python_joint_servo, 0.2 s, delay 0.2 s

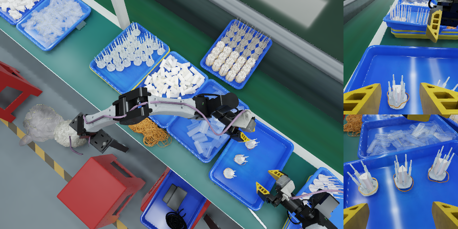R joints -7 91 49 -38 -64 -79, 290 -288 123, 19 88 -43, 98 -22 -1, 62. L joints -46 142 112 9 38 11, 388 -144 145, 8 -96 -28, -99 -9 4, 39. Camera 92 3 947, 21 16 -96, 62 -78 0
right.servo_j([-0.129, 1.593, 0.855, -0.661, -1.122, -1.374])
right.gripper.move(0.062)
left.servo_j([-0.803, 2.473, 1.952, 0.161, 0.657, 0.187])
left.gripper.move(0.039)

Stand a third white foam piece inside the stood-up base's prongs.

left.servo_j([-0.772, 2.382, 1.849, 0.200, 0.698, 0.196])
left.gripper.move(0.040)
